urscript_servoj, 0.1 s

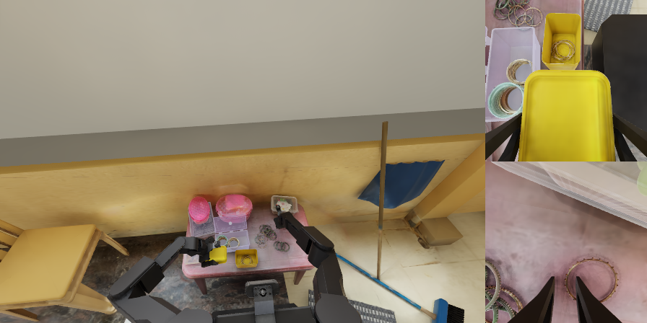R joints -53 17 75 -35 -70 -7 51, 587 -215 15, 21 4 -98, 18 -98 0, 22. L joints 49 -52 -70 90 50 -51 -35, 373 186 168, 1 -58 -81, -100 -2 1, 89. Camera -49 53 1280, 70 -4 -71, -7 -100 -2
servoj([-0.9313, 0.2982, 1.3069, -0.6031, -1.2287, -0.1286, 0.8839]) # right
rq_move(199) # right
servoj([0.8569, -0.9097, -1.2142, 1.5737, 0.8692, -0.8945, -0.6037]) # left
rq_move(28) # left

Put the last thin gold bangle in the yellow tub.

servoj([-0.9258, 0.3016, 1.3071, -0.6083, -1.2279, -0.1294, 0.8815]) # right
rq_move(212) # right
rq_move(133) # left
